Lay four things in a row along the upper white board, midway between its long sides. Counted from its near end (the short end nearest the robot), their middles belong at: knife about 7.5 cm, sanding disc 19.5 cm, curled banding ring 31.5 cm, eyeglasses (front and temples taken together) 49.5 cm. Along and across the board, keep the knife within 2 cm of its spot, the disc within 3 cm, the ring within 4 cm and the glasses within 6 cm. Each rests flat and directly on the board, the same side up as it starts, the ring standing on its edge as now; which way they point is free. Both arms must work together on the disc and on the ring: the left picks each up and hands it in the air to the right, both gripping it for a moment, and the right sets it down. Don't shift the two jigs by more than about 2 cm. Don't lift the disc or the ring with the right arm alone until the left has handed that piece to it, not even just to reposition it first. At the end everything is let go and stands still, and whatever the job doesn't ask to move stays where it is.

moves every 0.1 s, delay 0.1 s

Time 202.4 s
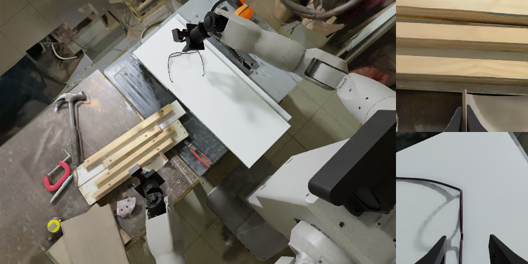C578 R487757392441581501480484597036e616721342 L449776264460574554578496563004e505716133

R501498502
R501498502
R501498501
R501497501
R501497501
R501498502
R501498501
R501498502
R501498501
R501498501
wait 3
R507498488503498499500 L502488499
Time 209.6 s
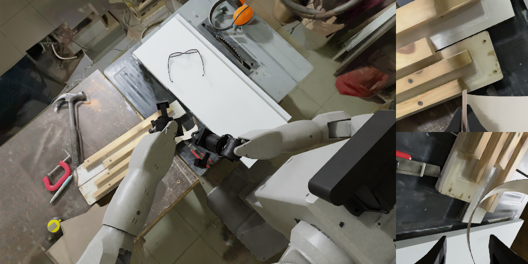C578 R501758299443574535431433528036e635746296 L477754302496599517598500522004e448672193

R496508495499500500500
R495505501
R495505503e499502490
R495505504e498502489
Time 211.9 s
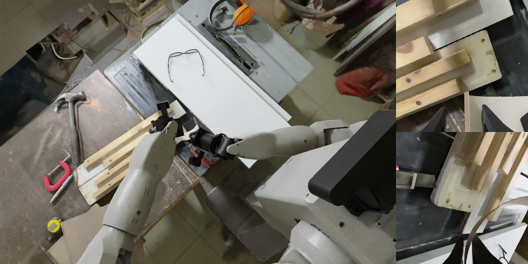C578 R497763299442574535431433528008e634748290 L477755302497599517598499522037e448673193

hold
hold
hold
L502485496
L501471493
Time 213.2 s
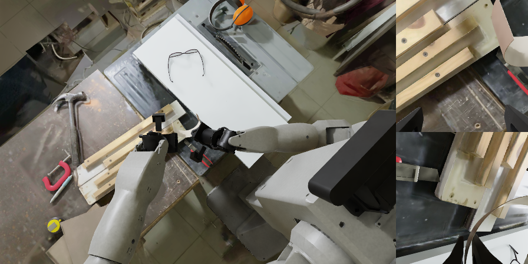C578 R500762306444578529432437538007e636747291 L471746287503598521600497498081e447659176

R519502514486501498493 L474507469501515501508
R517502511488501498493 L481510472499512500500
R515499516490502498493 L482513470499512499500
R517499517487502498493 L480512469501514499500
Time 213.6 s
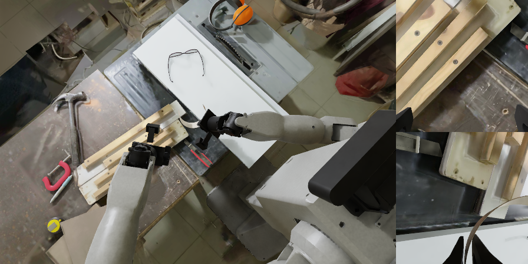C578 R505762311446582517432445549007e639747292 L464748280506597522598498481088e449657166

R515500513489502498493 L483510474501510500500
R516500517489502498493 L481510474501510500500
R518501515486501498493 L483511472501514499500e511505475
R515501515489502499493 L485510475501511500500
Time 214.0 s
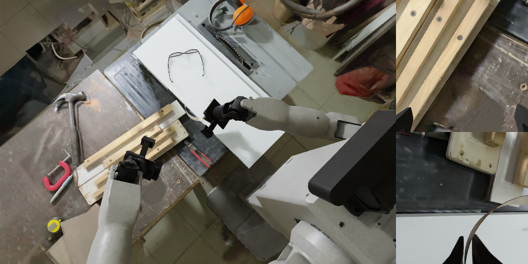C578 R511762317448585502432457560007e642746294 L457751270512597523593498462088e452657157

R515501516489502498493 L483513471501510499500
R518501514486502498493 L483514468500514498500
R515501514489502498493 L482508477501511501500e509507483
R515501516489502498493 L480506478502511501500e510509483
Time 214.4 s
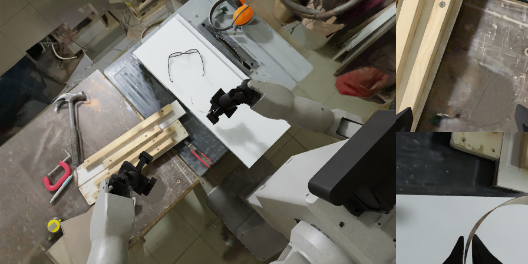C578 R518760326449585490435469570007e643746295 L449757258516596521583498445088e456659150

R517501515486501498493 L482510473503515499500e511508482
R514500517489502499493 L487519464500515498500e510507483
R514504517490502498493 L484522457498514498500
R516508513486501498493e509494516 L481519459499514499500
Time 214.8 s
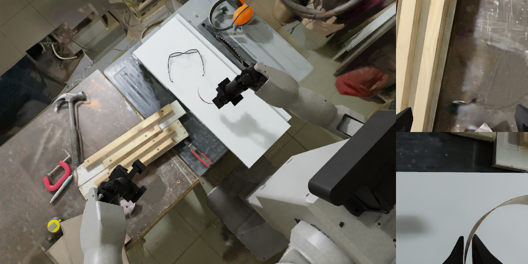C578 R524761332450583476436484575007e645745298 L444760250522595522571500429088e458660145

R513507514489502499493e511493518 L485510475501511500500
R512513516492502498493 L484507478502512500500
R508518514492503498493 L483509474502515499500e506506492
R503516505492501499493 L483509475500511500500e506507493
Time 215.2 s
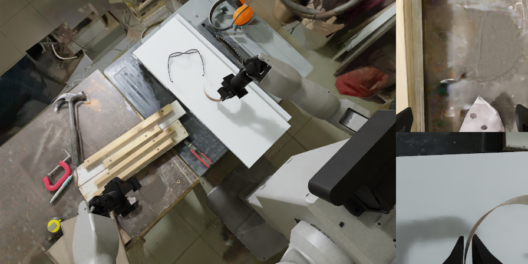C578 R529765337451580466438495578007e648743302 L438762243526594520558502419088e460660142

R501513498496500499493e505497508 L485515470500513499500e505507494
R500510498e508495510 L487521464499516498500
R502508500 L488522464498513499500
R502504505 L492512479499507499500
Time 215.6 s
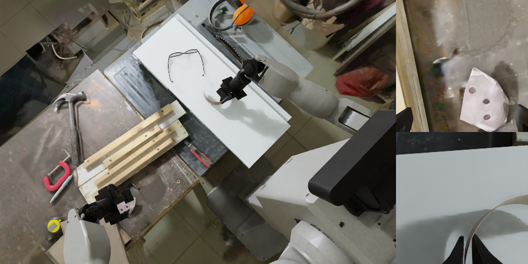C578 R529771335452579461438500578007e648743303 L432766234529594517543504410088e461662141

R500502502 L497509492501505499500
L497510497501506500500
Re504497507 L498511496500505500500
Re505496508 L500510499500505500500
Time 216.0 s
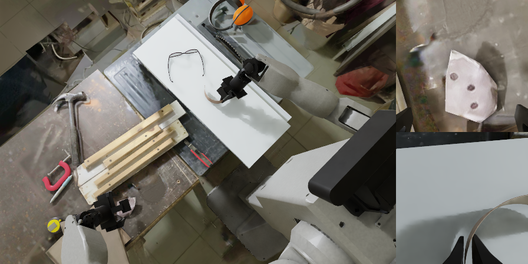C578 R529772336451578462438500579007e649742303 L428770229530594515534504406088e461663141

R501499502 L501510499500504499500
R500499503 L501510497500504499500
R499499501 L500509497500504500500
L501509497500504500500
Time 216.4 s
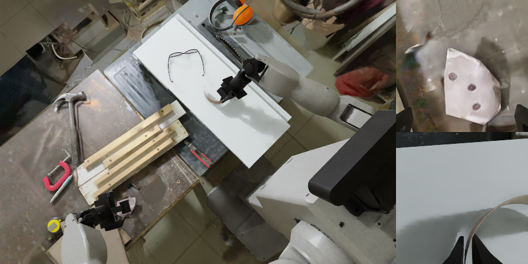C578 R529772336452579462438500578007e650742305 L428773228531594514529505404088e460664143

L501507499e501507501
L502505500e502506500
Re503498505 L504505498
Re503498505 L505506495
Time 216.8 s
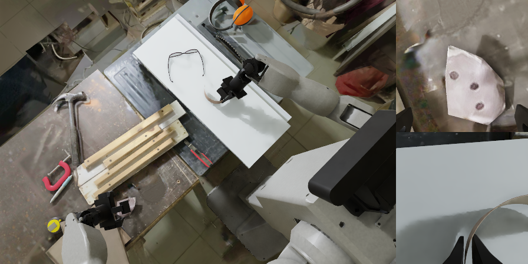C578 R529772336451578462438500579007e650741305 L428774229532594515527506404088e461666143

R501499502 L502502498
L501501499
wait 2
R501504500 L507514498
R500508500 L514528497
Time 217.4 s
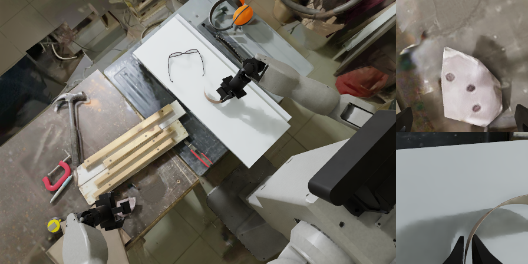C578 R529772337452579462438500578007e651741306 L428775228532594514527505404088e461666143

R501507500 L515525496
R500504500500499501529 L510521497
R500502499500499501529 L501520501
R500501499500500500522 L497512502
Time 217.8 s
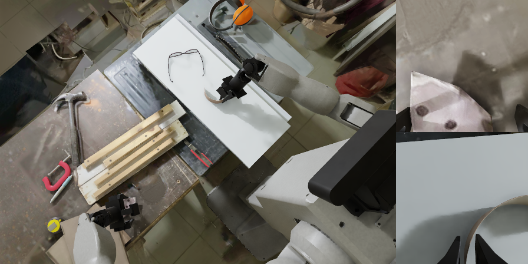C578 R529773337452579462438500578031e651741306 L433786226533594513527504404088e461669144

L501505503
R501491500 L498501506
R503482500 L498501506
R503475500 L498501506
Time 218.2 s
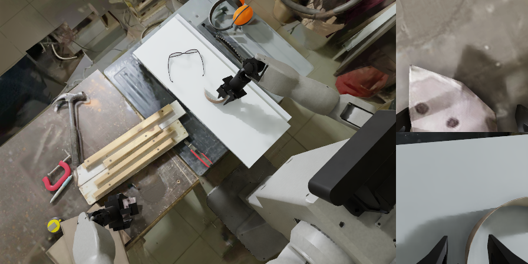C578 R529771336452579461438500578034e651741307 L433786226533594512526503403089e460670145

R503475504 L498501506
R502478504e507492516 L498501505
R502484502e507492515 L498501505
R503487503 L498501505
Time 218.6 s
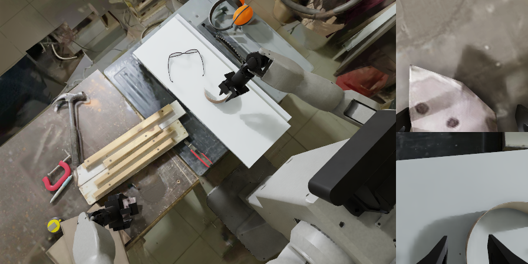C578 R531762338452579462438500578034e652739311 L433786226533594512526503403089e460670145

R502490501 L498501505
R501491499 L499501506
R501492500e504494510 L498501505
R501492500e505493511 L498501505
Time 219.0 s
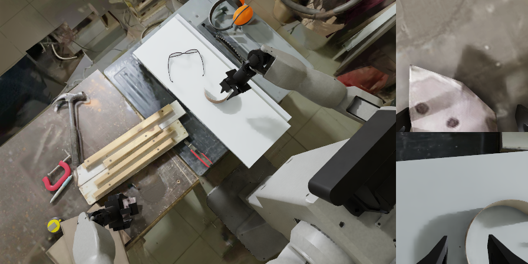C578 R531758338451578461438500579034e654737314 L433786226533594512526503403089e460670145

R502492504 L498501505
R501492502 L498501505
R500495500 L498501505502499501460
L499501506502499501460
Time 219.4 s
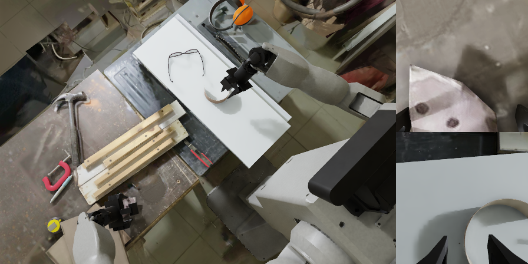C578 R532756339452579462438500579034e655736316 L433786226533594512526503403076e460670145

L499500506502499501460
L500500506502499501460
L500500506502499501460
L499501505502499501460
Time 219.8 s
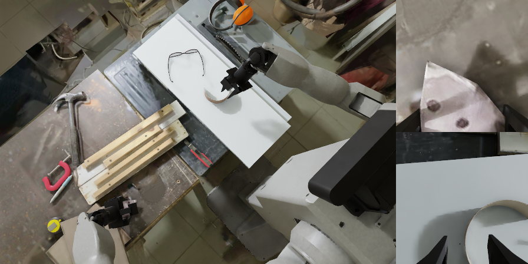C578 R532756339452579462438500578034e655736316 L432786226533594512526503403067e460670145

L499501505
L500500505
L500500505
L499500505
L499501505
L500501505
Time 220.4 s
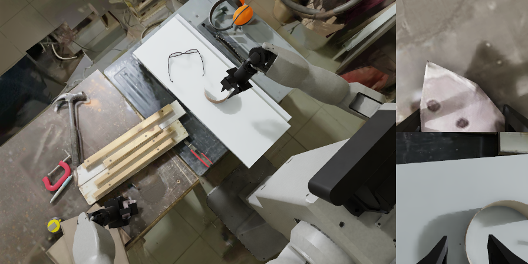C578 R532756339452579462438500578034e655736316 L432786226533594512526503404067e461669145

L500500505
L500500505
L500501505
L500501505
L500500505
L500500505
L500501505
R500496494503494505506 L502487505
R500492487506489510506 L505473505
R501491485507488510500 L513466505
R503495486506490508500 L511463506500499499490
R502495490506491508500 L511466507
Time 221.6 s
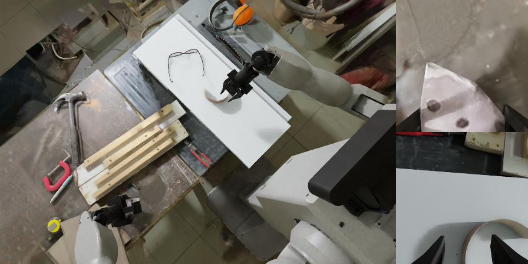C578 R531752334448576461429486569040e657736315 L437779228533594513526504404067e461667142

R502495489505491507500 L520476513500500498490
R502495489505491507500 L526484518501499497490
R501494490506491508500 L529488520501499497490
R501494489506491508500 L530491521500500497490
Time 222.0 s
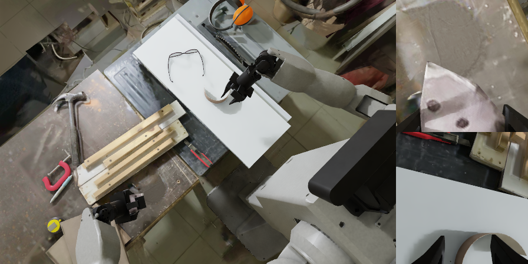C578 R531749330444573460423473558040e660735314 L444770234535593514528504404067e462664140

R502495488505491508500 L529492523501500497490
R502495488505491507500 L530493525501500497490
R502495488505491507500e510495503 L531494524
R501494489506491508500 L530494525501500497490
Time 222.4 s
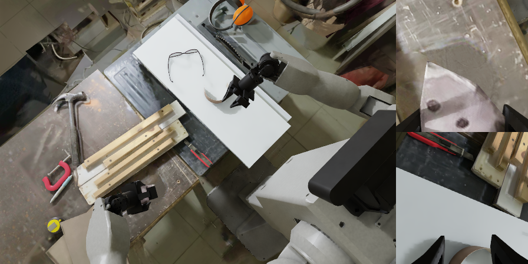C578 R531746325441569458420459543040e664734314 L457768243537592515530504405067e461666143

R502495490506491508500 L530493525501500496490e499513508
R502496489506491507500 L530493524501500497490e499514509
R501496488506491507500 L534496523500500497490
R500495488506491508500 L541501517499501495490
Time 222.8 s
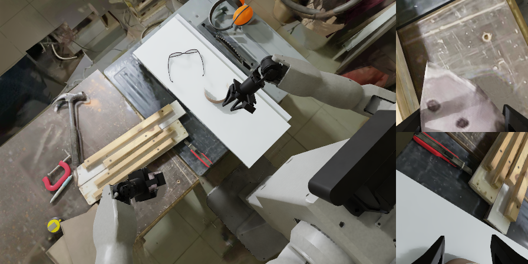C578 R531743320440566455421447529040e666732315 L466763256538590519531507405067e459670147

R500496489506491508500 L537498520500500495490
R500498488506491507500 L532495522500500497490
R499498488505491507500 L530494524501500497490
R498498488505491508500 L532493524501500497490
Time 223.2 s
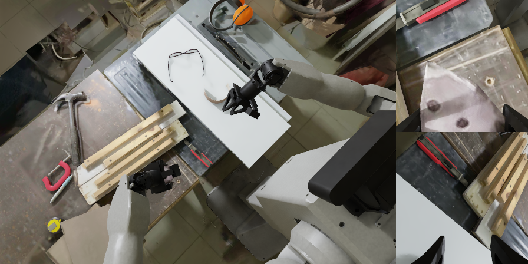C578 R531741315438562452424436514040e667732315 L479764263543588519532504405067e458675152

R497500488506491508500 L531494524501500497490
R497501488506491507500 L531494524501501497490
R495502488505491507500 L531494524501500496490e501520517
R494502490506491508500 L532493524501500496490e502521517
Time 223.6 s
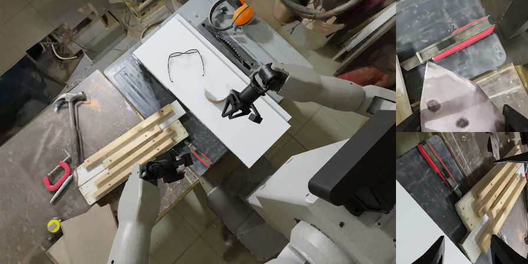C578 R530742310438560449431428500040e667732314 L490761274545587521534505406067e457680159

R493503490506491508500 L535497520500500496490
R492504491505491508500 L537499518499501496490
R492505492505491508500 L533496519500501496490
R493504494505493506500 L526494519
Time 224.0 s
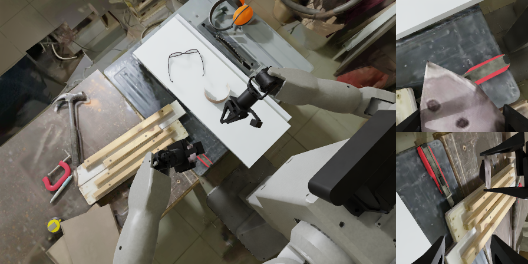C578 R528743306439557445440421485040e666733314 L502760282548585522534505406067e458687166

R494503496504495505500e497497509 L521495514500500498490
R494502497503495505500e498494513 L517496511
R496504499504495504500 L514497508500500498490
R497504503504496503500 L512497507
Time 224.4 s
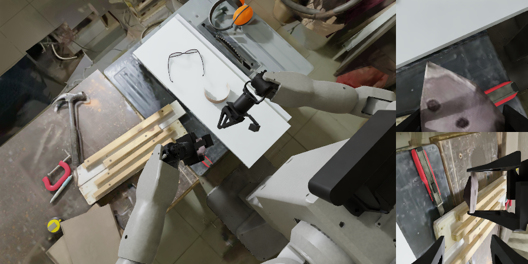C578 R525745303439555443447418477040e664733316 L508759288549584522535504406067e458690172

R497502499502496503500e500493513 L509497505
R497502499502497503500e501490517 L508497504
R499503502503497502500 L508498504500500498490
R498502506503498502500 L508498504e503507503
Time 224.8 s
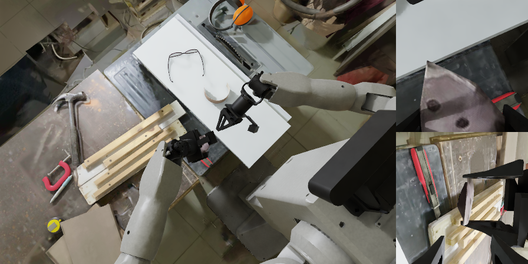C578 R524746302440554442451417473040e664731320 L511758290550583523535504407067e458692174

R497501500502497502500e499492514 L507497503
R497501499502498502500e501489518 L507499501
R499501503 L504500499
R500499508 L503500497
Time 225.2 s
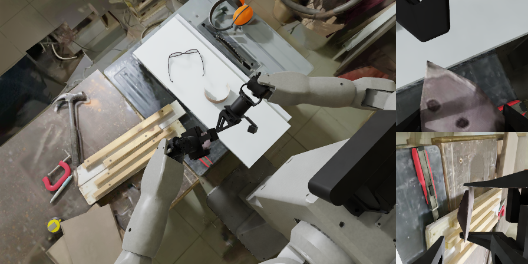C578 R524746301440554441454416470040e664729323 L513757292551583524536505407067e458693175

R499499503 L502500497
L501501497
L501500497
L501500497
L501500497
L501500497
L501500497
L501500497
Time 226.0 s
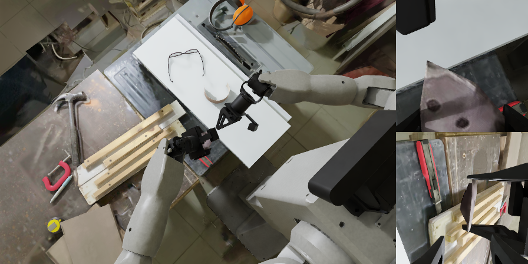C578 R524746302440555442454417469040e664728324 L513757292551583524536504407067e458694175

L501500498
hold
R494505493500503500500
R490509487501505500500
R490508484500505501500
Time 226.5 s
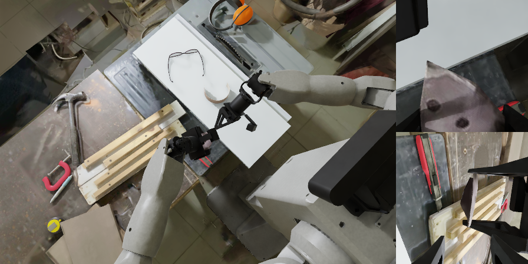C578 R521747303437556446453417470040e664729323 L513757292551583523536504407067e458694175

R493509483499503500500e499502498
R494508488500502500500e499498504
R495505496501502500500
R494502502501503501500
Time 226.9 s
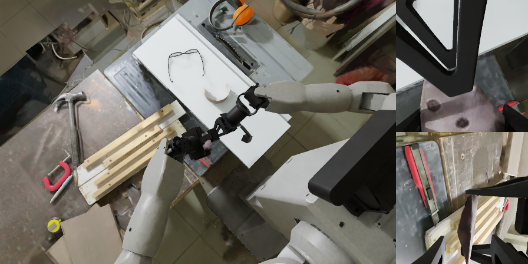C578 R519751295436555446452417472040e662731321 L513757292551583523536504407067e459694175

R496502497
R496503496
R496504495e496499504
R496506495e496499504
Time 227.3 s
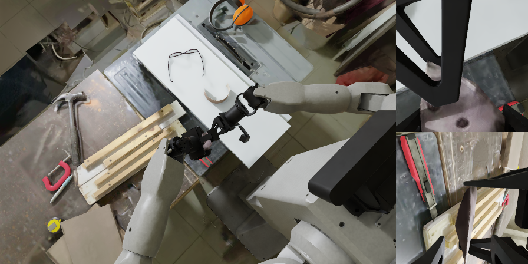C578 R516752295434554448453416473040e661731320 L513757292551583523536504407067e459694175

R496503498
R497502502
hold
R500500500500501499460
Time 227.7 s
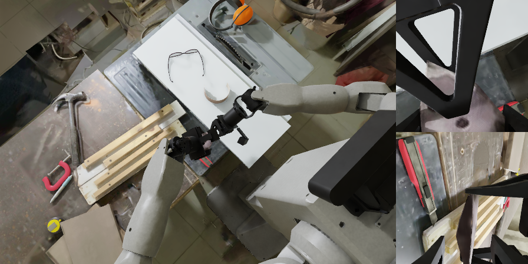C578 R516753294435555448452417472040e660731321 L513757292551583523536504407067e459694175

R500500500500501500460
R501500500500500500475
R501500499500500500489
R501500499500500500489
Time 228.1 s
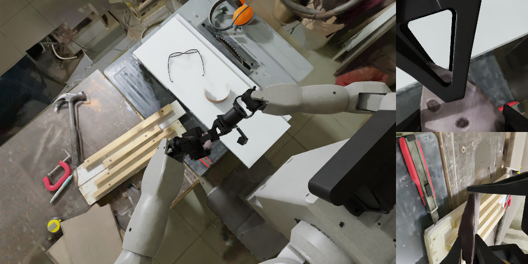C578 R516753294434555449452417472011e660731321 L513757292551583523536504407067e459694175

R501500499500500500489
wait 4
L500500500500500500524
L500500500500500500524
L500500500500500500521
L500500500500500500505
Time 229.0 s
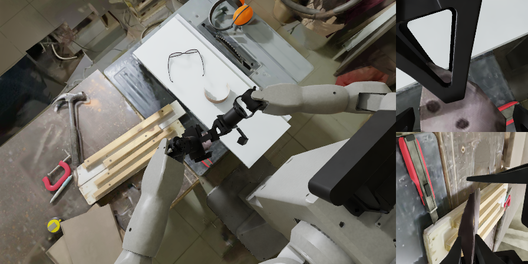C578 R516753294434555449452417472011e660731321 L513757292551583523536504407089e458694175

hold
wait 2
L489494494500501500500
L480488488500502500500
R511502510500502501490 L481494489500507501500
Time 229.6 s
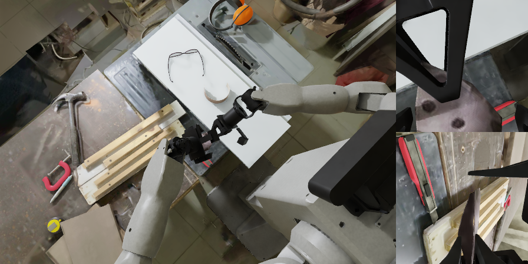C578 R516753294434555448452417472011e662731321 L512756288553582521533502406089e458693175

R522504520500503502490 L486502494500511501500
R528509525501504501490 L492506498499512500500
R530513527501504500490 L499507498499512500500
R530509523500504502490e535477508 L499507499500512500500
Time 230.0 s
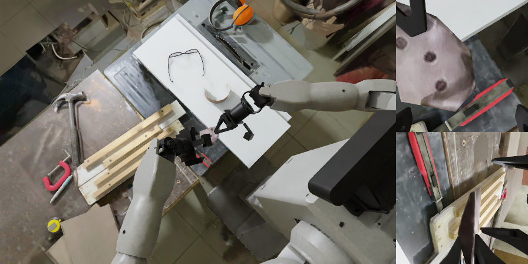C578 R523753303429551452455414475011e671726322 L508757286555583512518502402089e457691175

R532510521500504502490e535474508 L498505501500512500500
R524509515 L497502503501507500500
R523508515500503500490 L498502504501507500500
R524505518499503503490 L498505501500510500500
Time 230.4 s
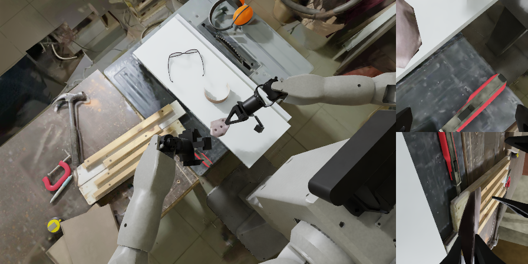C578 R532755310425549455457413478011e682717324 L508759285557582504504502400089e457692179

R531508522499504503490 L497507502500512500500
R526511515 L500503503501508500500
R524511514500502499490 L499503502501508500500
R525508517500503502490 L498504500500510500500e503507510
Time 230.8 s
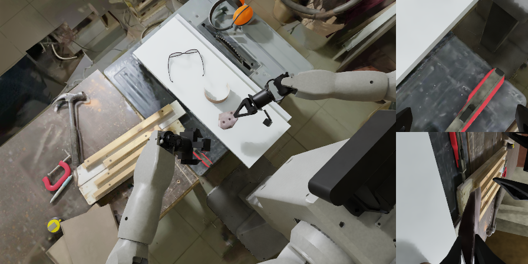C578 R541757318421545458459411480011e691710325 L508761284558581496490502400089e457693183

R530509522500504503490 L497507501500512501500e503508513
R525512514 L501504504501508500500
R518519510499503499490 L501504502500509499466
R512520508499503501490 L498506499500511500466
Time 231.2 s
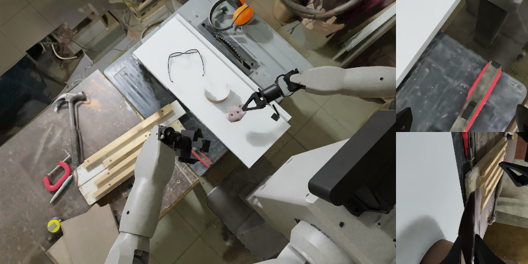C578 R550760325418543462462410482011e697704325 L507764284556582487476501403076e457695187

R511520505499503502490 L498507500500510500480
R509516503 L499502503501507500500
R505507500 L499504502500511500500
R501502500 L497508500500516500500
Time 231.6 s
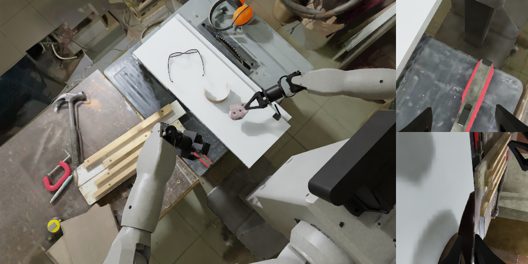C578 R553765327416541464462409483011e698704324 L507766283555581480464501407055e458696190

L499506502500511500500e496494518
L500504504500509500500e495491518
L496502505501511500500
L494502505501512500500
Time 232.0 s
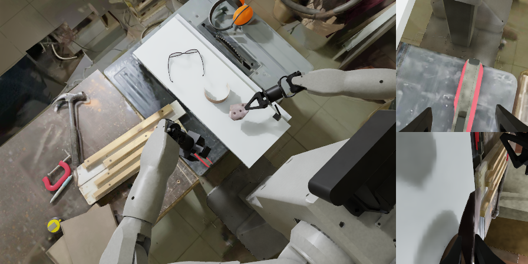C578 R553765327416541464462409484011e698704324 L507770281550581469448500415055e457695196

L499504503501512500500
L500506501500512500500e497493518
L499507501500512500500e497492519
L496501505501508501500
